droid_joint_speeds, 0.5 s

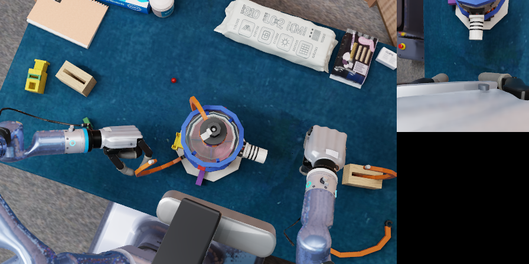R joints 94 -24 6 -121 -125 -33 106, 411 -211 308, -22 25 -94, 98 8 -20, 43, tips -23 75 135, -29 135 135, -29 84 76, -47 87 73, -63 88 64. L joints -45 -54 8 -96 122 56 -67, 252 158 192, -69 -66 -30, 72 -68 -14, 12, tips 32 90 130, 36 122 128, 36 85 76, 53 87 71, 71 91 66. Camera 214 -22 1363, 16 6 -99, 35 -94 0

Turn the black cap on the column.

[0.00, 0.00, 0.00, 0.00, 0.00, 0.00, 0.00, 0.51, 0.000, 0.000, 0.000, 0.000, 0.000, 0.000, 0.000, 0.000, 0.000, 0.000, 0.000, 0.000, 0.000, 0.000, 0.000, -0.07, -0.03, -0.05, 0.00, -0.07, -0.07, -0.01, 1.00, 0.000, 0.000, 0.000, 0.000, 0.000, 0.000, 0.000, 0.000, 0.000, 0.000, 0.000, 0.000, 0.000, 0.000, 0.000]
